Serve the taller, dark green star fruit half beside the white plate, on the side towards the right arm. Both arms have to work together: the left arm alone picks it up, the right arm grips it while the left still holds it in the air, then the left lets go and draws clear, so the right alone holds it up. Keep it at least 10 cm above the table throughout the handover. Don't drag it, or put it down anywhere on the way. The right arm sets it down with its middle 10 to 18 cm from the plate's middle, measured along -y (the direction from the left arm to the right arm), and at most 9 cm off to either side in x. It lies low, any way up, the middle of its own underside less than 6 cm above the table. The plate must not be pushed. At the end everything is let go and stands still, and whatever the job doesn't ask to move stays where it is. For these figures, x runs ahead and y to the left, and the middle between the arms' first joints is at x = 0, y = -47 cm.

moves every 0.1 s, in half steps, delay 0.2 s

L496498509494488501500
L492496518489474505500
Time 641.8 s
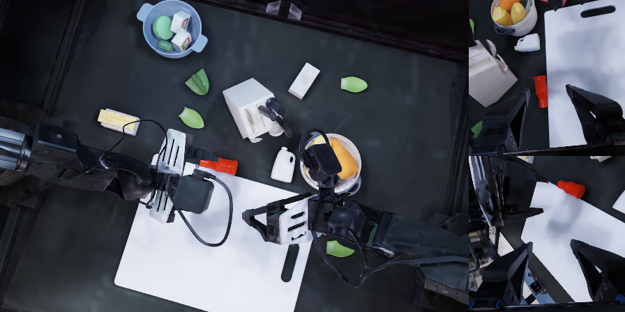C583 R510664247432572514573565521056 L491677262569572501475525406056

L485494532481458506500
L482488539477446507500
L482482549473436506500
L485478552473430506500
L485476551470428505500
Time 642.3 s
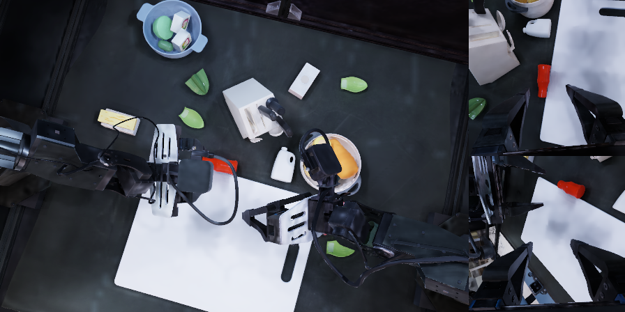C583 R510664247432572514573565521056 L488678266563577510499513401056

L485476551470428505500
L487474552472428504500
L488476550472428504500
L488478550472428504500
L490478549472428504500
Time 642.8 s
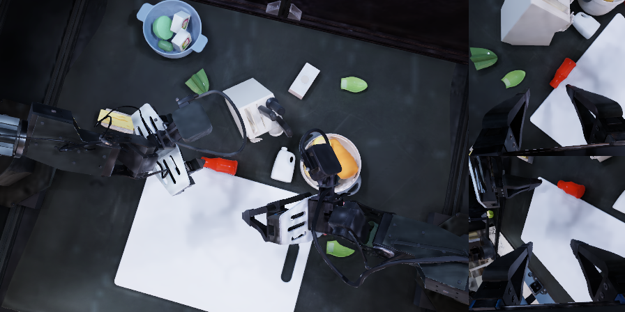C583 R510664247432572514573565521056 L483677277547585523551495414056

L493480551474426504500
L495484550475426506500
L497486550475428506500
L499486549475428506500
L501486551475428508500
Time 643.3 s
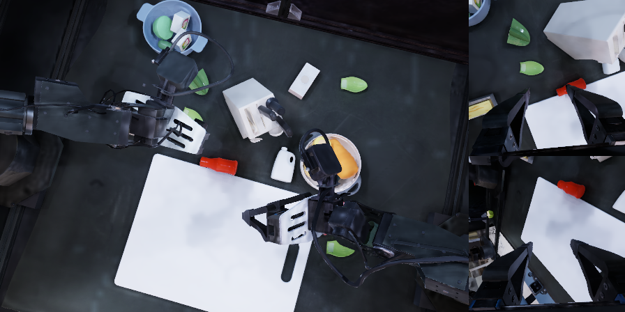C583 R510664247432572514573565521056 L480675288529592526589484457056

L506484548475428508500
L511484549473428508500
L513486548473426506500
L520486551473426506500
L524484552473428506500
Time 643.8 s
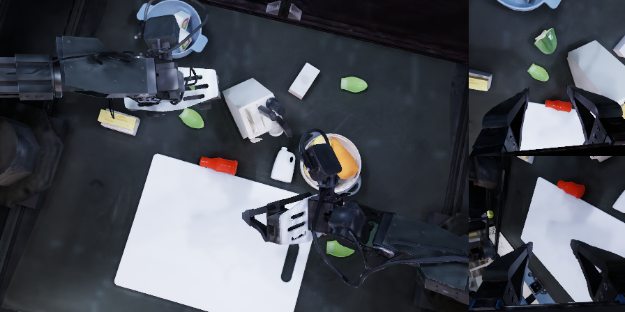C583 R510664247432572514573565521056 L480673298510598517598488514056

L527498557477440507500
L531512565483450508500
L523526546491470504500
L514534528496486501500
L508520510
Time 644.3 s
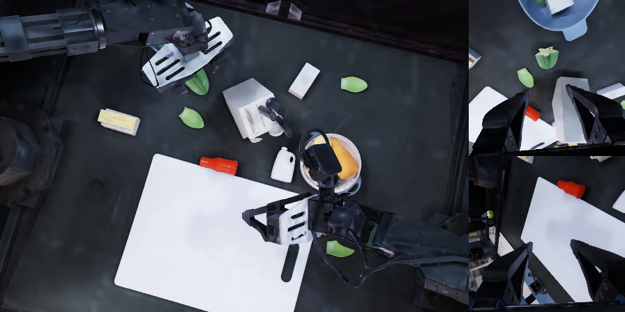C583 R510664247432572514573565521056 L484676310498600502582500558056

L506504507
L501494506
L501492504
L499492506
L499492506
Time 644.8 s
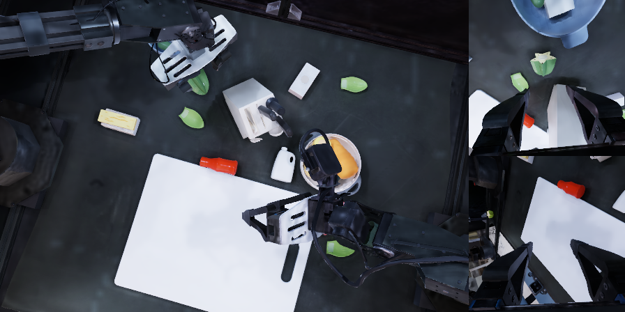C583 R510664247432572514573565521056 L485680312498600501580501560056

L501492504
L501494504
L502492502
L502494502
L502494502
L502494502
L502494502
L502496500
L502496500
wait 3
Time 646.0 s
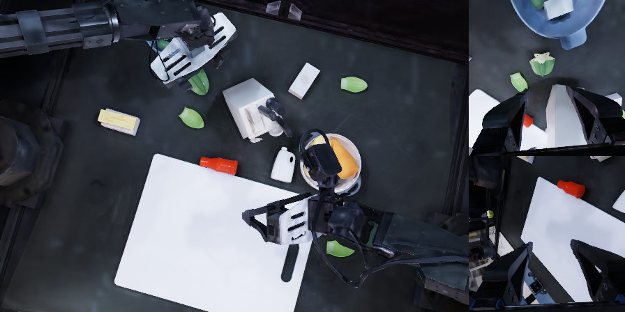C583 R510664247432572514573565521056 L486680313498600501579501561056

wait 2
L502526489500496500500
L504550481500490498500
L500570480500494500500
L494580481
L489578488497502507500
L488574490497502507500
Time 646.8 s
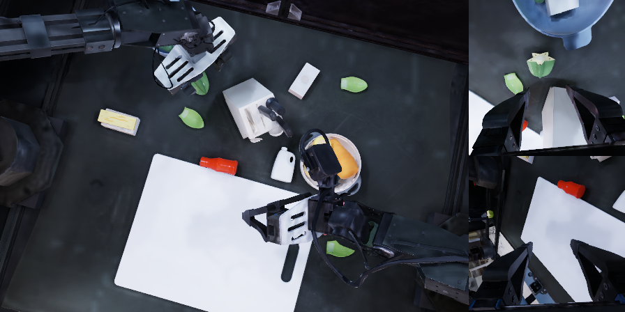C583 R510664247432572514573565521056 L487686312502600502576497565056

L481562498497502507500
L479550505
L477538507499502506500
L474530514
L476522511497502507500
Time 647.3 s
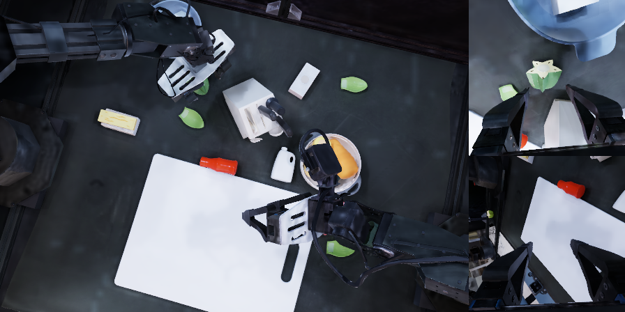C583 R510664247432572514573565521056 L486695312502600502576498565056

L479518509497502507500
L482516502497502505500
L487516497
L487516497
L487516497
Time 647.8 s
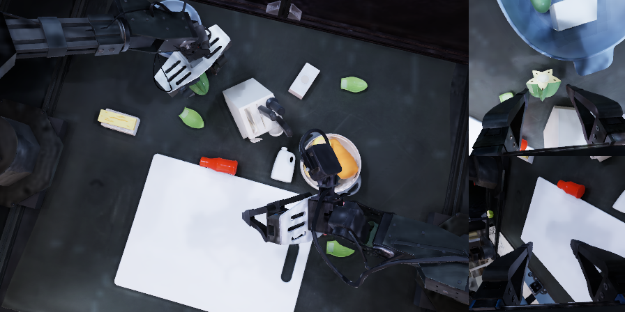C583 R510664247432572514573565521056 L484695314501600502576498565056

L487516497
L489514498
L493510497
L495508497
hold
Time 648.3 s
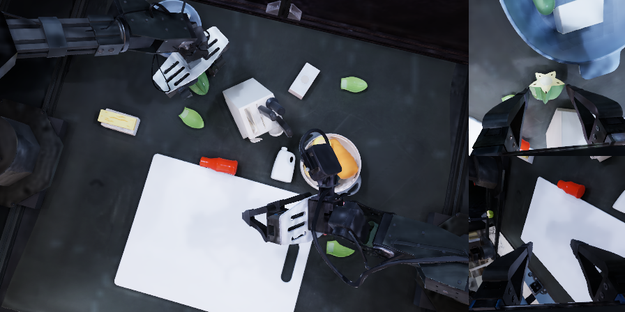C583 R510664247432572514573565521056 L483697314500600501576499565056

hold
hold
hold
L500500500500500502470
L502500500500500500470
L502500500500500500482
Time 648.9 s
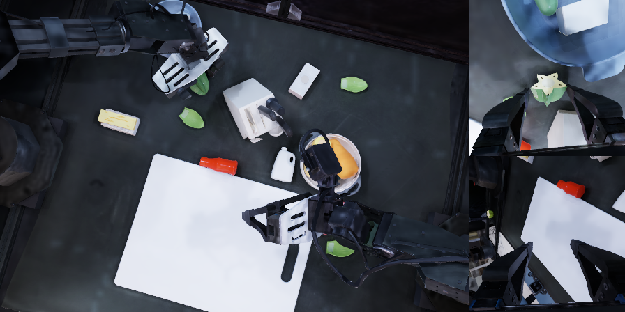C583 R510664247432572514573565521056 L483697314499600501576500564050

L502498502500500500488
L502498500500500500488
L504498501502500500488
L504498501
L504498501
R507486513500502502500 L502484500
R514474528499504504500 L502468498
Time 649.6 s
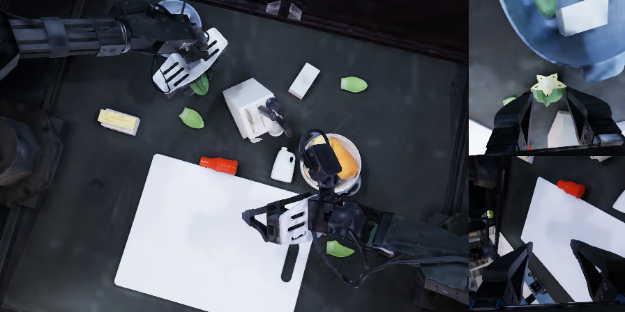C583 R510664247432572514573565521056 L482697314499600501577500564038

R523450548499508506500 L508440498500498492490
R529436567500512508500 L516412498502496483490
R531422577501512512500 L531396493497488468490
R533412583502512516500 L545390490492480455490
R534412589502514516500 L559390487485474444490
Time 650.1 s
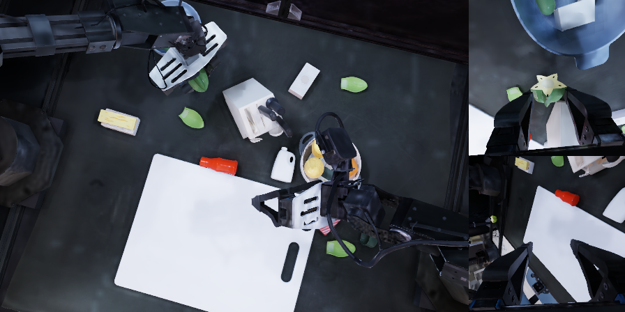C583 R515657256431571516573567517056 L484687313505600500575496566038

R536414590502514516500 L562396484481472443490
R539420592502512516500 L573402480479472443490
R540424596502512516500 L581404476477472444490
R542436599501514514500 L584404473475472444490
R541444603501514514500 L588402470474472446490
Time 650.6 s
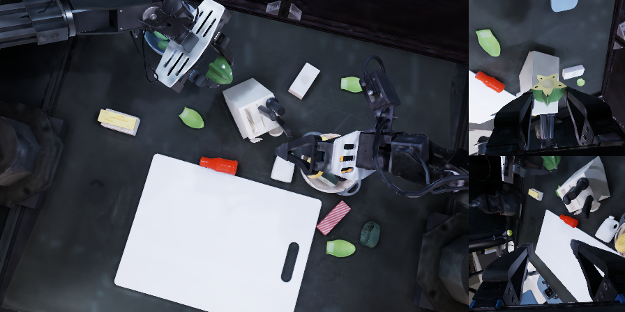C583 R523643274427565522568573510056 L499666309545589492554480582038

R528464596500512510500 L581410470475476452490
R512478592501512506500 L577414469478480456490
R492490563503506503500 L562424476484486467490
R478500540 L549436483490490474490
R482496520 L528460488495496485490
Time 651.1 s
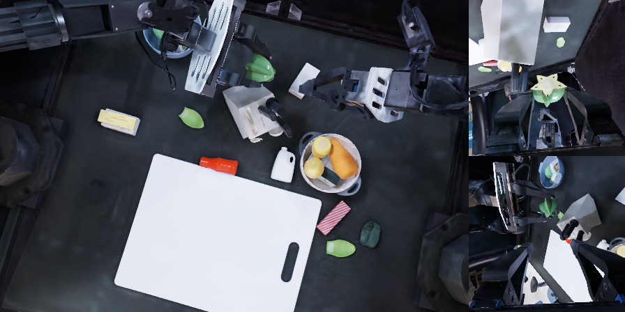C583 R528639293426561528565576504056 L515650304573568489532481593038

R488490513 L515474493498498490490
R493484508 L507486496
R495484507 L505488497
R495482505 L505488495
R495484505 L505488497
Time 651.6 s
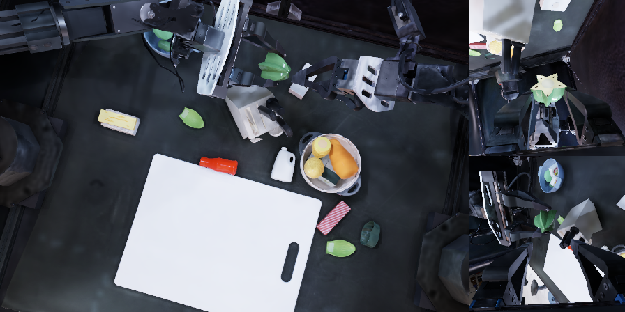C583 R527640295426561528565576503056 L518647303577563489529482594038

R497488503 L503490495
R498492502 L503492497
R500494502 L500494500
L500494500
L500494500
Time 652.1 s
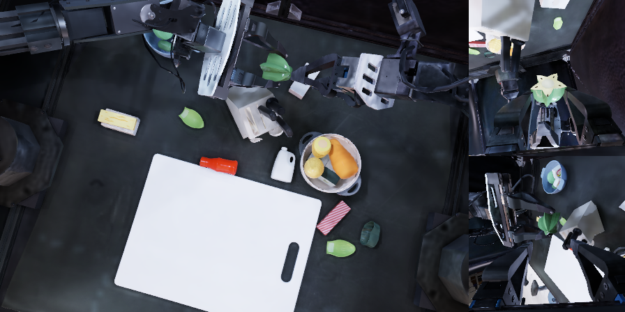C583 R526639296425560529564577505056 L519646303577562489529482594038

L500496500
L500496500
L500496498
hold
hold
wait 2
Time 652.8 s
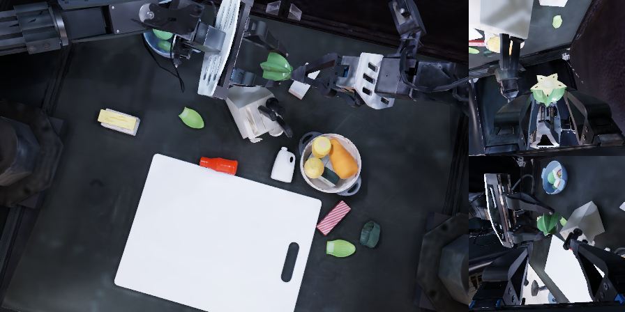C583 R526638296425560529564577505056 L519645303578562489529481594038

R490502512499504504500
R481502525500508508500 L500504500
R467516528499506506500
R458528524
R458534515
R460530513
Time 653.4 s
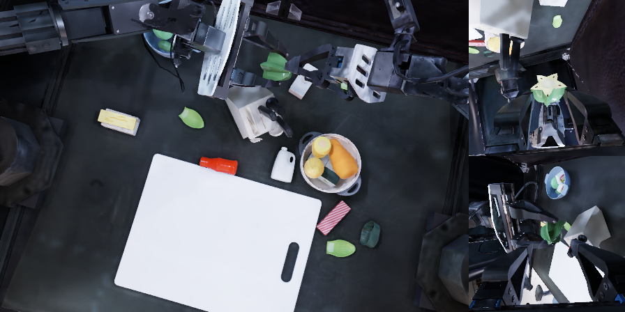C583 R523639299424557532561579503056 L519645303578562489529481594038

R470526511
R475520510
R483514506
R486512503
R492510502
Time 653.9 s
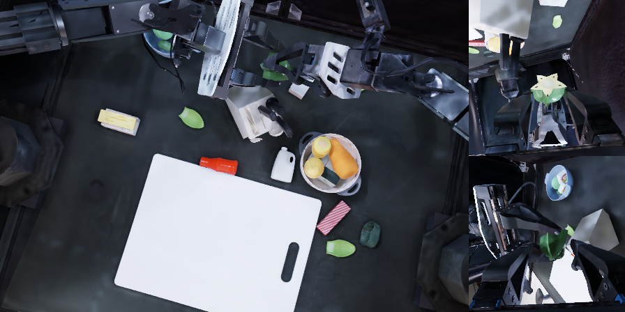C583 R516644302424557531561579502056 L519645303578562489529481594038

R492508502
R496508501
R496506499
R496504499
R496504499
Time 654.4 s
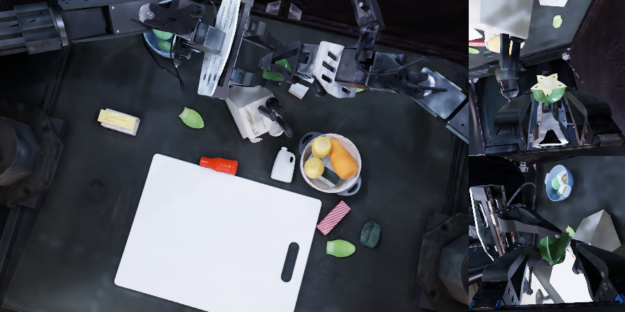C583 R515645303424557531561579502056 L519645303578562489529481594038

hold
hold
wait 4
R500500500500500498460
R500500500500500500460
R500500498500500500470
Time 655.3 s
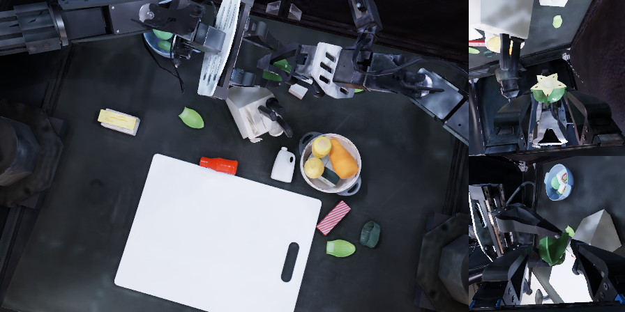C583 R514645303424558531561579503043 L519645303578562489529481594038

R500498498498500500477
R500498498500500500477
R500496498500500500478
hold
hold
hold
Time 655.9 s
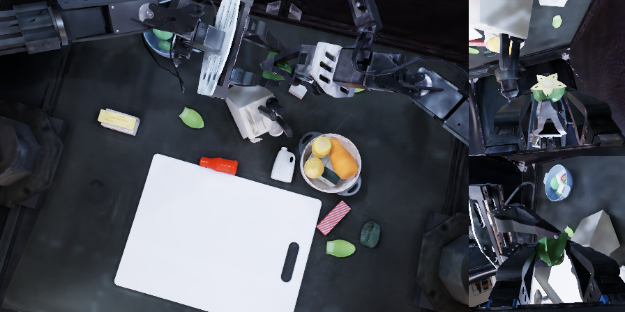C583 R515645303425558531562579503035 L519645303578562489529481594038

hold
hold
hold
L500500498500500500519
L500498500500500500519
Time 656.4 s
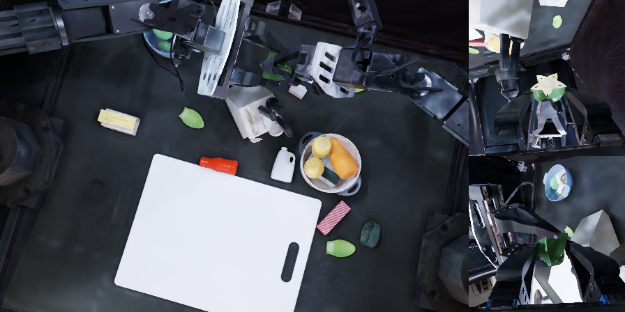C583 R515646303425558531562579502035 L519645303578562489529481594038

L498498500500500500513
R502498502 L496498501
R503498505 L480484502
L464472506
L433448511
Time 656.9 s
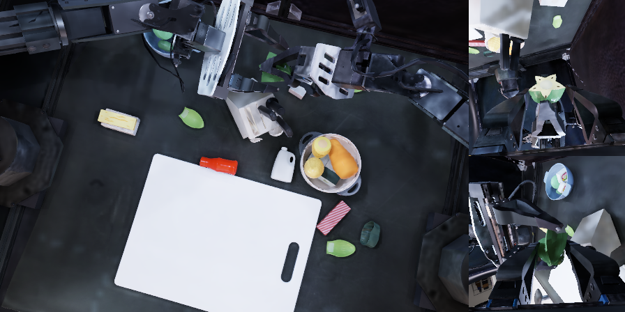C583 R514645302425558531562579503035 L518645302577562488529481594055

L411428522
L405424525
L411432522
L432454515
L449468511
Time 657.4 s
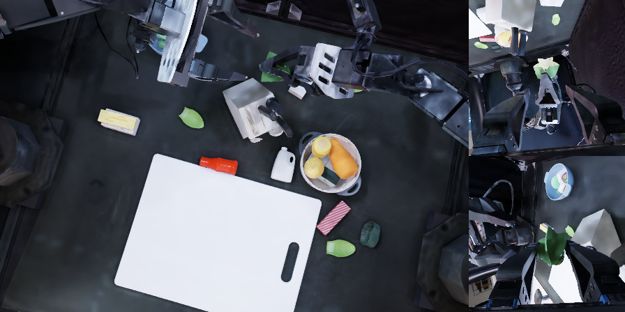C583 R514645302425558531562579503035 L503632304578562488530481594055

L471488508
R502504500 L483498508
L492502508
L493504508
L493502508
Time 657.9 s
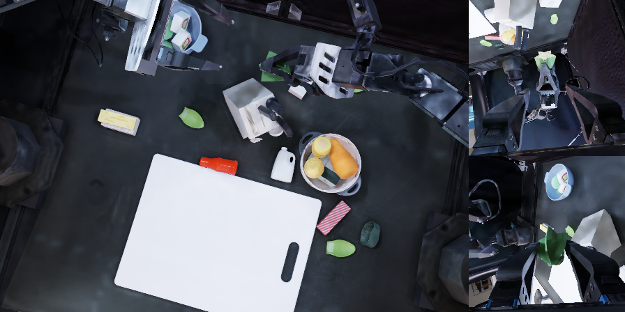C583 R514645302425558531562579503035 L497627305578562488530481593055

L495502505
L497500505
hold
hold
hold
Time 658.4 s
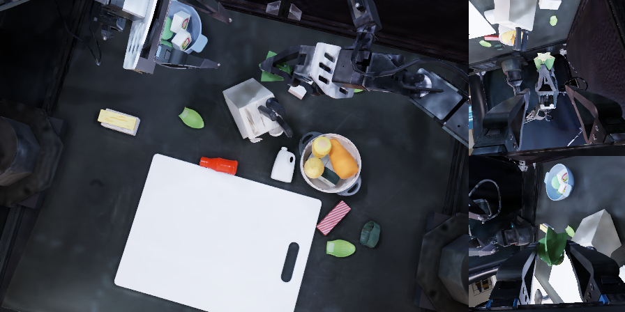C583 R514645302425558531561579503035 L496628306578562489529481594055

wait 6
R523500495494506499490
R548500494487512499490
R581504488477524497490
R603506485472530496490
R620510477470538494490
R630514475470542494490
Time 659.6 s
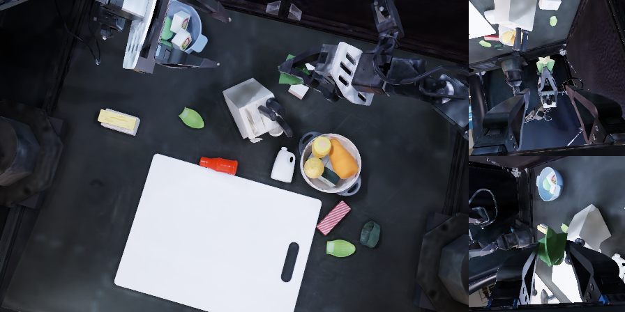C583 R526645300429562533561578486035 L496628306578562489529481594055

R622524467469540490490
R613532463468540487490
R595540456460534476490
R583546451452530468490
R578556444446528461490
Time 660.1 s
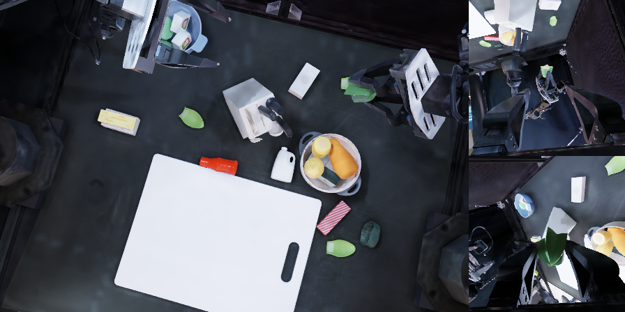C583 R552647293446575537555565448035 L496628306578562489529481594055

R575556440448530458490
R571560431452530457490
R567566422454528457490
R563580416458526458490
R567596413462526457490
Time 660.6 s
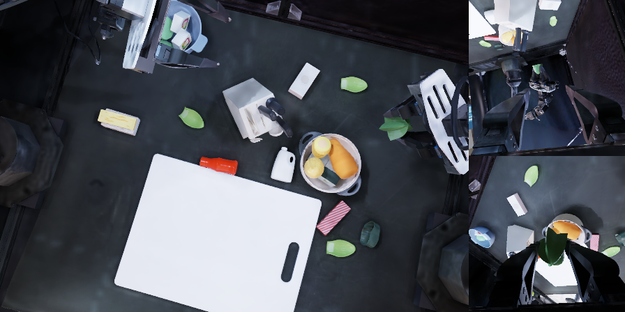C583 R567657281474595516552528419035 L496628306578562489529481594055

R561616423476522464490
R553632433486516472490
R534630458498510484490
R521622475505504493490
R512596487509502502490
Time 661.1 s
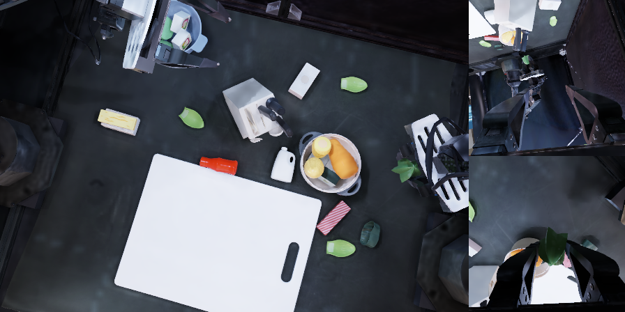C583 R579678265497600501539502408035 L496628306578562489529481594055

R506572490512500508490
R505544493507500505490
R506526490
R506518490495500495490
R506514490495500495490
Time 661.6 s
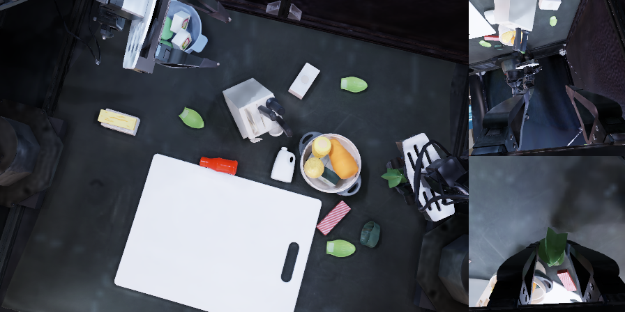C583 R580693264493599511538513408034 L496628306578562489529481594055

R506514490495500495490
R506512490495500495490
R504510491
R503506493
R502504498
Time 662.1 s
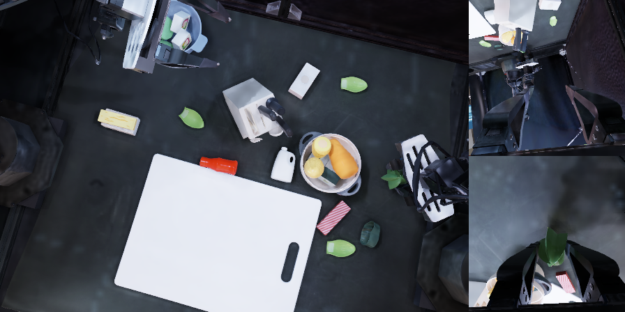C583 R581694263494599509539511408034 L496628306578562489529481594055

hold
hold
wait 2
R500506500
R502512500
R500514500
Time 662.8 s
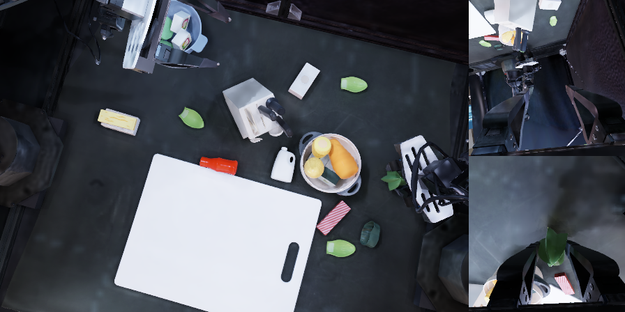C583 R581695263495600508539510408034 L496628306578562489529481594055

R500514500
R500516500
R498514500
R498514502
R498514502
